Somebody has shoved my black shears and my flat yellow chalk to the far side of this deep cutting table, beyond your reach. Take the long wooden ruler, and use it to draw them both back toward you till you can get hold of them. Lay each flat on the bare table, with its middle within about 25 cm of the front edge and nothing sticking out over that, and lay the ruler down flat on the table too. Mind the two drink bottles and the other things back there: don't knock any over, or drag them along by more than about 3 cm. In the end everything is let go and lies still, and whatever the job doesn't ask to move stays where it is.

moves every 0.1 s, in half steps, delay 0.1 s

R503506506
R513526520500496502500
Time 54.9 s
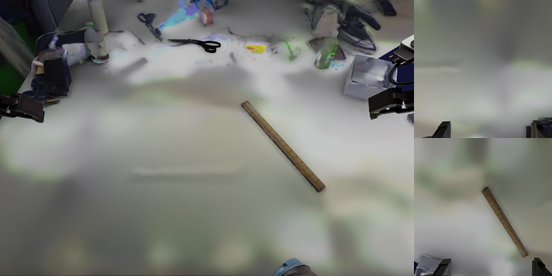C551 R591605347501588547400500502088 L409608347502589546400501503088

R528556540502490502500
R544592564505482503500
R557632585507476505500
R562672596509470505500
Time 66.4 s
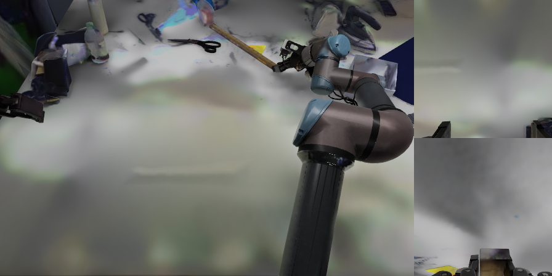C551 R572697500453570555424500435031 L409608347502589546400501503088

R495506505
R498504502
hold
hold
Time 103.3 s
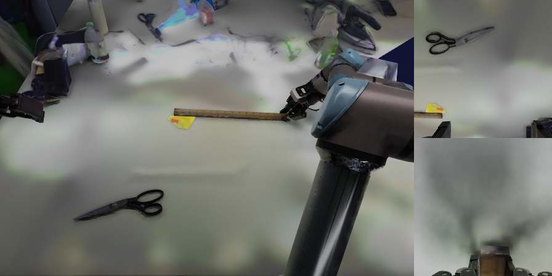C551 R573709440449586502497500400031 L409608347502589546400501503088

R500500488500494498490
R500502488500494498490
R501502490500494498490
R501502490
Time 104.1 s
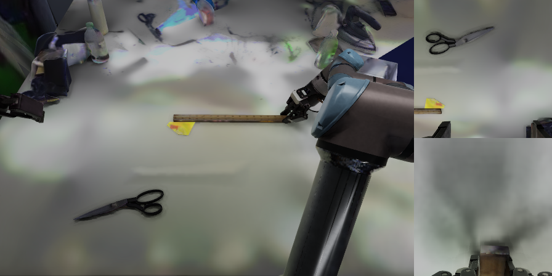C551 R573709437449586499502500400031 L409608347502589546400501503088

R503500490500496498490
R503500492500494498490
R503502492
R503502492
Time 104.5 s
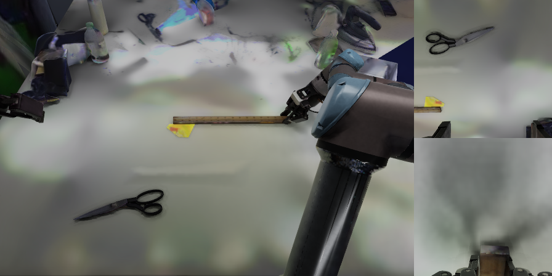C551 R573709436450586499503500400031 L409608347502589546400501503088

R501502494
R501500494
R501502496
hold
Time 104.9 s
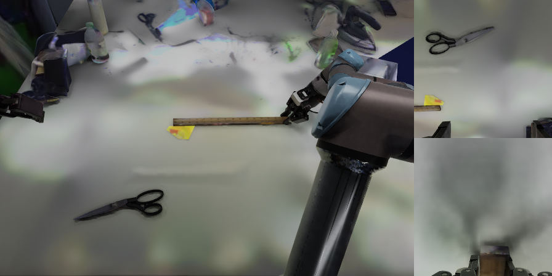C551 R573709435450587498505500400031 L409608347502589546400501503088

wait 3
R495500497500494500490
R491500493500488498490
R482500490500480498490
R476498489500474498490
R472500486499470496490
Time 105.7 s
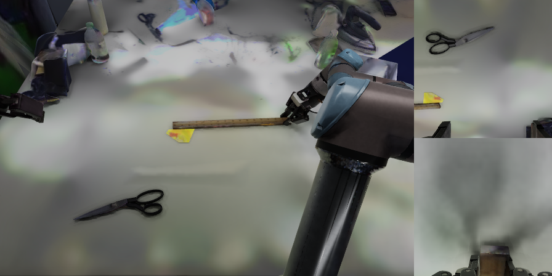C551 R572709434451587496509500400031 L409608347502589546400501503088

R469502484499466496490
R471504482499466496490
R473504480499464496490
R477504479501466496490
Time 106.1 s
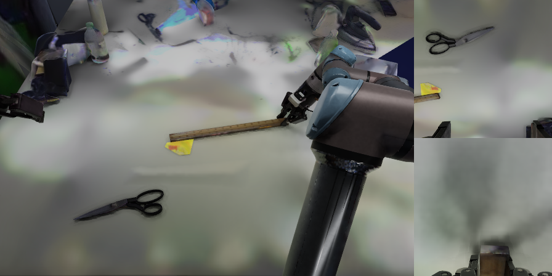C551 R569708432453588489522500402031 L409608347502589546400501503088

R479504479502466498490
R483504478502466498490
R487504478502466498490
R492504473501466496490
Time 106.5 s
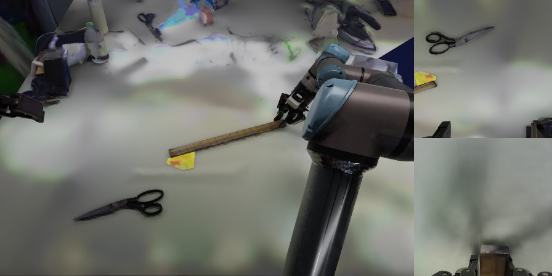C551 R567708430456588484536500407031 L409608347502589546400501503088

R497504468501468496490
R505504463501472496490
R510502460502476498490
R511498462502482498490
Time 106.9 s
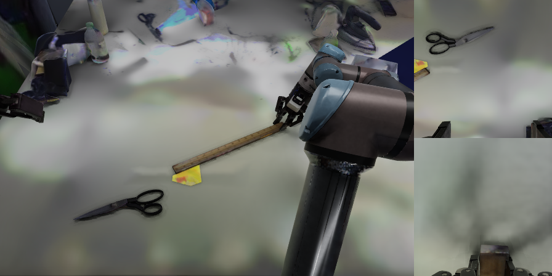C551 R567709426460589478548500412031 L409608347502589546400501503088

R514500460500486498490
R516500459500490498490
R520500459502492498490
R519500463502492498490
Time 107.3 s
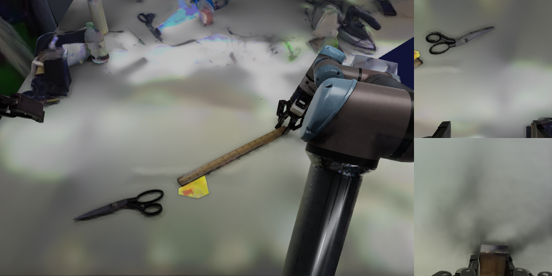C551 R568709421463590476554500416031 L409608347502589546400501503088

R519500461502494498490
R521500461
R521500461
R521500463
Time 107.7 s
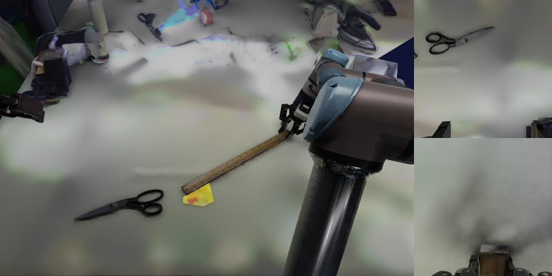C551 R571709416464590475556500417031 L409608347502589546400501503088

R519500465502498500490
R516500471
R515500476
R513500478
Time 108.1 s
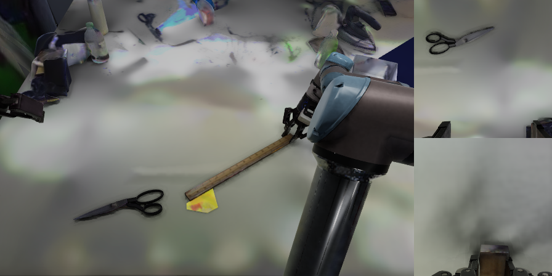C551 R573709412464590476556500417031 L409608347502589546400501503088

R513500478
R513498478
R511498480
R512498482
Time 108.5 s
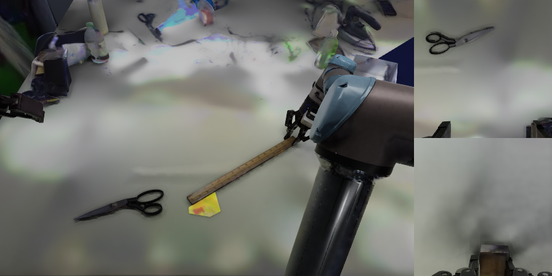C551 R575709409464590476557500418031 L409608347502589546400501503088

R510500484
R508500485
R508500487
R506500489502500498490
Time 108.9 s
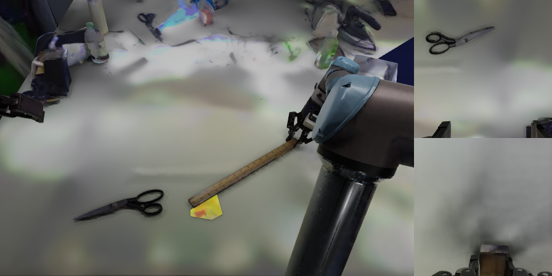C551 R576709407464590476557500418031 L409608347502589546400501503088

R506500489
R507500491
R505500491
R505500493
